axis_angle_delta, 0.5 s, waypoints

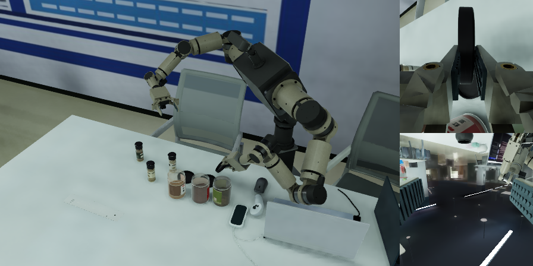R 514 9 319, -6 99 -15, -100 -6 1, 75. L 319 234 118, 8 -74 -67, -60 50 -62, 12. Camera 927 1531 1276, -29 -77 -56, -94 35 0

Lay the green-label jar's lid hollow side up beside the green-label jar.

right position: 0.0 0.0 0.0; gripper: 7.5
left position: -1.6 0.8 -2.3; rotation: -0.18 -0.61 -0.77 18.9; gripper: 0.0
